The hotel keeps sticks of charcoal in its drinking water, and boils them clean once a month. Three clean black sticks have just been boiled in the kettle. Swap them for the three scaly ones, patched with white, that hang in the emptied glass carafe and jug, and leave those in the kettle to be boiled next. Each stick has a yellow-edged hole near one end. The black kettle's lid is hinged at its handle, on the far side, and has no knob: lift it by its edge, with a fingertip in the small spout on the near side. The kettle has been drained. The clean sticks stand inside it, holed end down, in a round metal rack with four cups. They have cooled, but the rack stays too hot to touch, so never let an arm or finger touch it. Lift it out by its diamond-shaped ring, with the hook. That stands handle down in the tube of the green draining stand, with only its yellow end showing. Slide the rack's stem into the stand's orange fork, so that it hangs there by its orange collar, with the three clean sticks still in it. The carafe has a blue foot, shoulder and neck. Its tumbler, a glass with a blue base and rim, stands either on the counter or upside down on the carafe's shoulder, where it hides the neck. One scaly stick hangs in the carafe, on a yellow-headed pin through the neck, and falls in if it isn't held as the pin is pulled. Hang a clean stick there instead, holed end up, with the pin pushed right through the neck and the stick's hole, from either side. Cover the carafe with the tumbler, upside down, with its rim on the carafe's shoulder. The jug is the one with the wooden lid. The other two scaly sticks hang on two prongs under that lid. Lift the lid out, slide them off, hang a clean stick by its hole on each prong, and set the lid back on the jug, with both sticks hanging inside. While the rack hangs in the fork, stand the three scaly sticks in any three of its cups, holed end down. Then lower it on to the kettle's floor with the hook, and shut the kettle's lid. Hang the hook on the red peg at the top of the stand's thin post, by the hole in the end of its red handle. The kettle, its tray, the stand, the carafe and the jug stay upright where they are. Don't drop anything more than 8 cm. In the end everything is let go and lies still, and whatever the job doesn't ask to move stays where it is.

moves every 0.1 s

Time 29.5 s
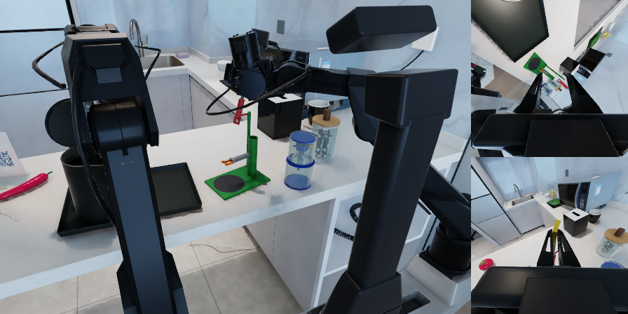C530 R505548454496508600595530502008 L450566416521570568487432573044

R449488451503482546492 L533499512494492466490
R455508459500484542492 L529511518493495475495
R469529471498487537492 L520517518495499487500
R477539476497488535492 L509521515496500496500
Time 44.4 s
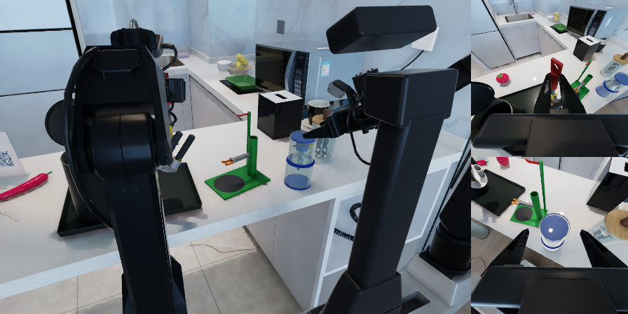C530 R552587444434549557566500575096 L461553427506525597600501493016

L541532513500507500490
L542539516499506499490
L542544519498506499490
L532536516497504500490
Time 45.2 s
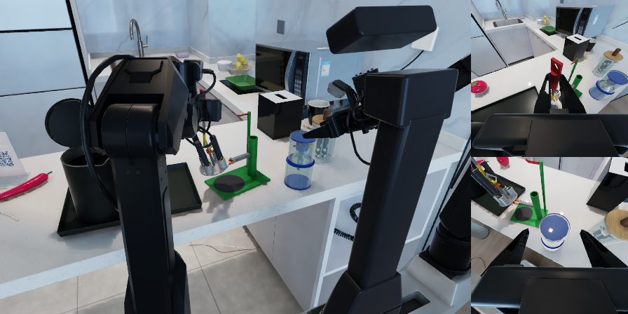C530 R552587444434549557566500575096 L480565436513520597599502486016

L508518502495501500490
L506517501495501500490
L506517501495501500490
L505517501495501500490
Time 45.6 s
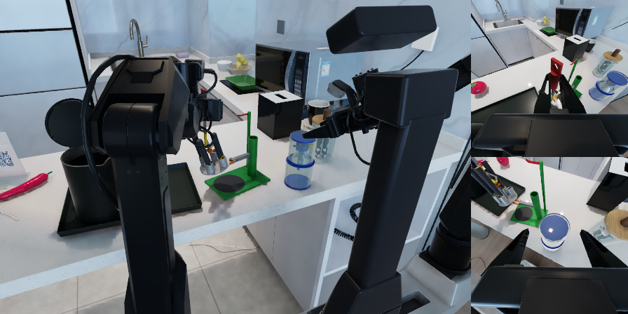C530 R552587444434549557566500575096 L480565436513520597599502486016

L505517501495501500490
L505516501495501500490
L504516500495501500490
L504516500495501500490
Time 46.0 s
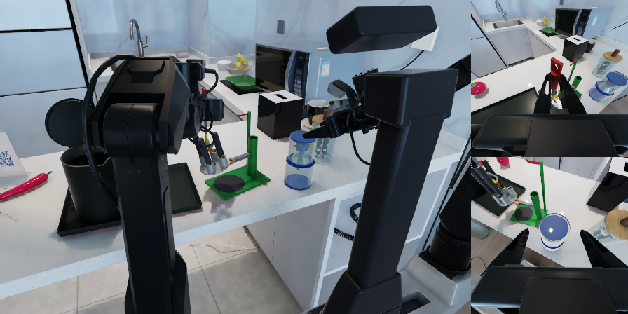C530 R552587444434549557566500575096 L480565437513520597599502486016

L503516500495501500490
L503516500495501500490
L501508500495501500490
L499500501495502500490
L497493501496502500490
L493486502
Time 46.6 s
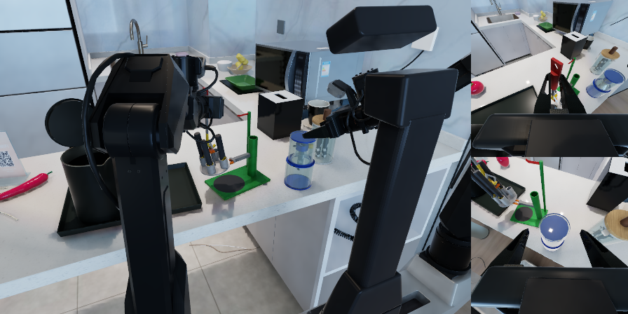C530 R552587444434549557566500575096 L481565437516525595599501483016

L492482500
L492478498
L488481492
L483483486503499500490
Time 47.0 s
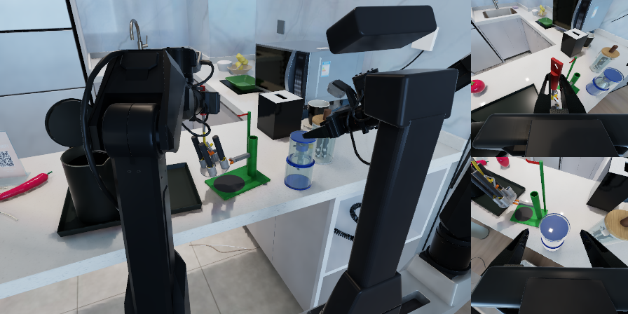C530 R552587444434549557566500575096 L479564436517529594598500483016

L481489482504498500490
L483493480505498501490
L490500485505499501490
L495505490504499501490
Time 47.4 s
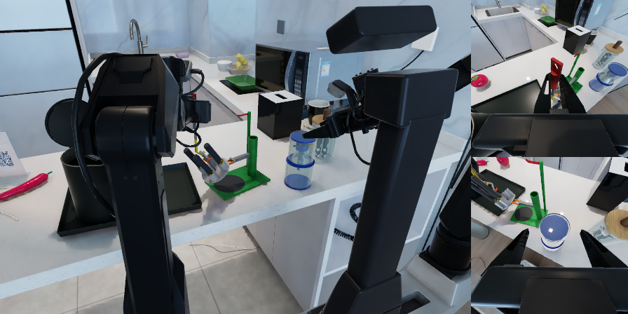C530 R552587444434549557566500575096 L474568432516529595599500484016

L500508494504500500490
L502509496504500500490
L506506501
L511502506
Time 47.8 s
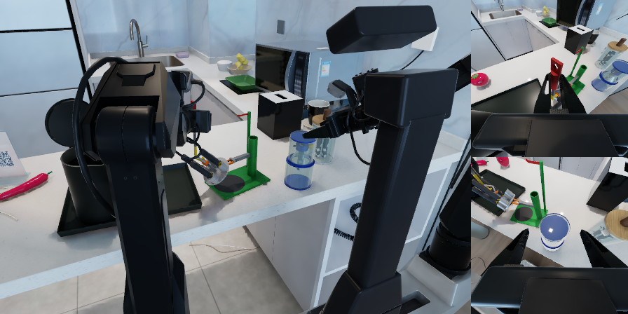C530 R552587444434549557566500575096 L474571431513525596599502486016

L517500509
L520500510
L517500508
L516502506499503498490
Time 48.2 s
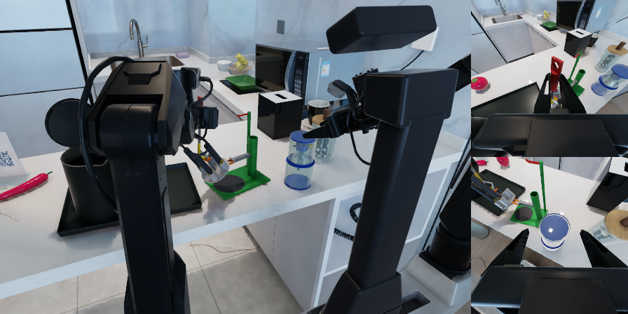C530 R552587444434549557566500575096 L478569434513523596599503486016

L512504503499502498490
L509505501
L507506500
L506506500498502499490
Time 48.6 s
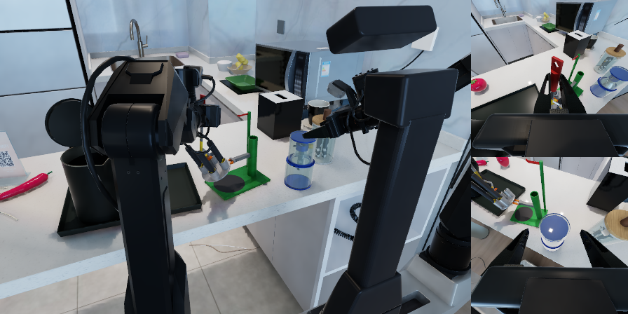C530 R552587444434549557566500575096 L479569435513522597599503486016

L506506500498502499490
L506506500498502499490
L506506500
L506506499
L506500499
L506495499
L506489499
L505484499
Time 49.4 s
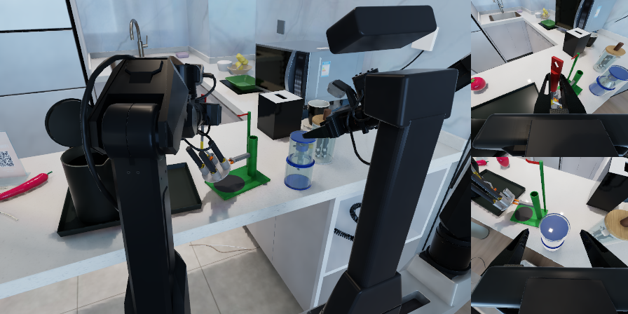C530 R552587444434549557566500575096 L480569435514526596599502485016

L504480498
L503477498
L501474498503500500490
L499470498504500500490
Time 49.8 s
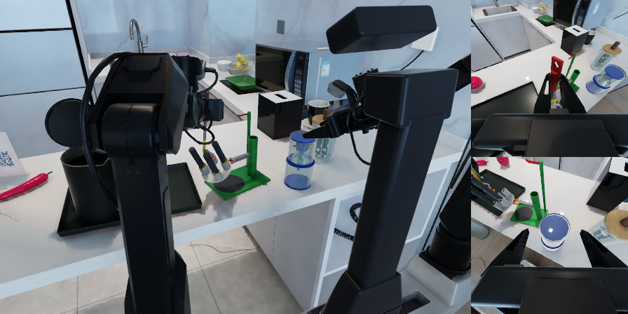C530 R552587444434549557566500575096 L481567435516530594599500484016

L493472494507499499490
L487475489510499498490
L482477486512498498490
L479478485511497498490
